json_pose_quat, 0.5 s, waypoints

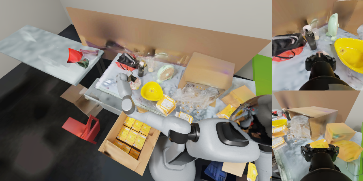R 296 -466 173, 74 30 -60, 37 -93 -1, 102. L 641 515 130, 58 -41 -71, -68 -72 -14, 10. Camera -168 447 1224, 51 4 -86, 9 -100 0
{"right": {"position": [0.296, -0.466, 0.173], "rotation": [0.087, -0.880, -0.165, -0.438], "gripper": 0.102}, "left": {"position": [0.641, 0.515, 0.130], "rotation": [0.077, 0.848, -0.365, 0.375], "gripper": 0.010}}

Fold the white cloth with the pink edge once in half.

{"left": {"position": [0.641, 0.513, 0.139], "rotation": [0.079, 0.848, -0.367, 0.375], "gripper": 0.004}}
